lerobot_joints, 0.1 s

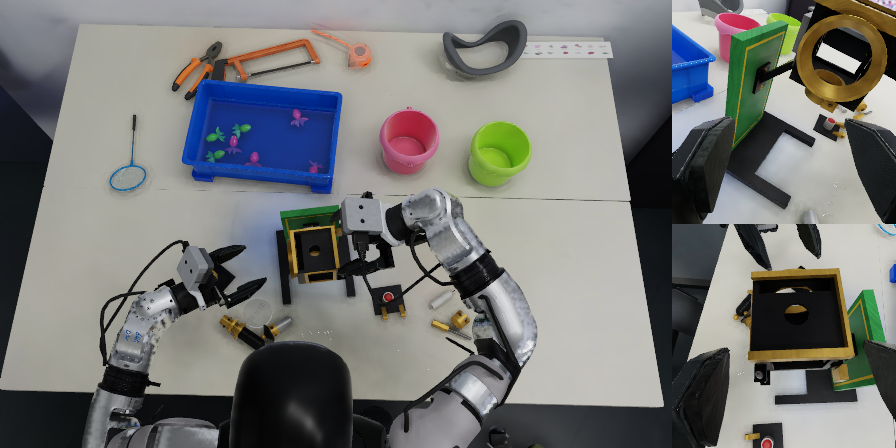R joints -83 -58 50 9 43 30 74, 297 -41 254, -11 76 -64, 99 14 0, 82. L joints -10 47 1 -16 -48 25 -42, 282 105 177, 52 -83 -20, -80 -55 24, 65. Camera 24 -32 1079, 35 0 -94, 2 -100 1
{"right_j1.pos": -83.3, "right_j2.pos": -57.6, "right_j3.pos": 50.2, "right_j4.pos": 8.7, "right_j5.pos": 43.3, "right_j6.pos": 29.9, "right_j7.pos": 73.8, "right_grip.pos": 99, "left_j1.pos": -10.0, "left_j2.pos": 47.1, "left_j3.pos": 1.1, "left_j4.pos": -16.5, "left_j5.pos": -48.2, "left_j6.pos": 25.4, "left_j7.pos": -42.4, "left_grip.pos": 79}

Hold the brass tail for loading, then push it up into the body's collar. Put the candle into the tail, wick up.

{"right_j1.pos": -82.2, "right_j2.pos": -62.7, "right_j3.pos": 51.6, "right_j4.pos": 9.7, "right_j5.pos": 38.7, "right_j6.pos": 23.0, "right_j7.pos": 79.9, "right_grip.pos": 100, "left_j1.pos": -5.2, "left_j2.pos": 46.4, "left_j3.pos": 3.9, "left_j4.pos": -24.3, "left_j5.pos": -53.6, "left_j6.pos": 33.3, "left_j7.pos": -32.0, "left_grip.pos": 78}
